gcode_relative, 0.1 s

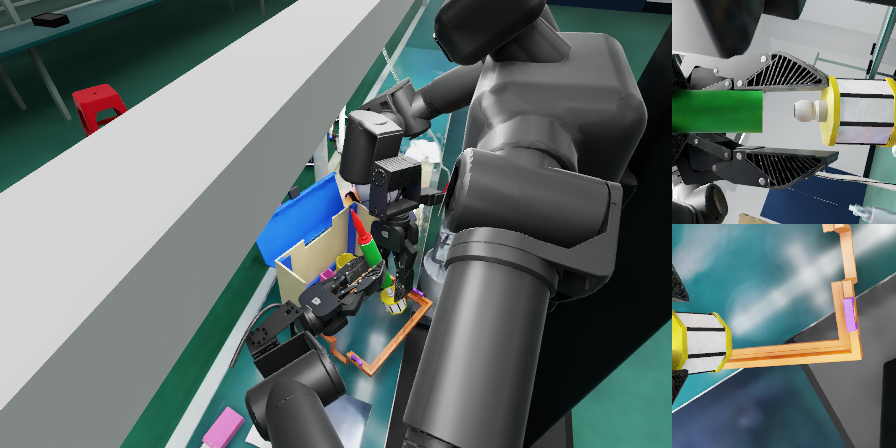R 126 79 163, -14 31 -94, -88 40 26, 43. L 163 100 253, -39 -92 9, 88 -40 -26, 27. Camera 47 545 788, 29 -67 -69, -92 -40 0

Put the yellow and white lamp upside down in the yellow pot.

T1 G91 G1 X-1.0 Y-0.4 Z-2.6 A0.0 B0.0 C0.0 S30.4
T2 G91 G1 X0.2 Y0.4 Z2.2 A0.0 B0.0 C0.0 S14.1
